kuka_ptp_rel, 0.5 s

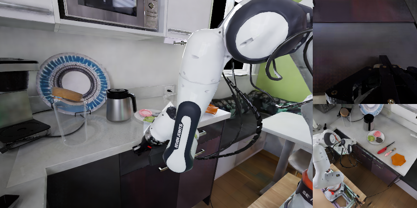R joints 59 42 -27 -134 1 206 37, 549 296 -78, 59 14 -80, -12 99 8, 0. Camera -33 553 378, 82 -48 -30, -49 -87 4

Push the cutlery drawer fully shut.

PTP_REL {A1 -0.13, A2 -0.14, A3 0.11, A4 0.31, A5 0.07, A6 -0.43, A7 -0.18}
GRIP(0.4)
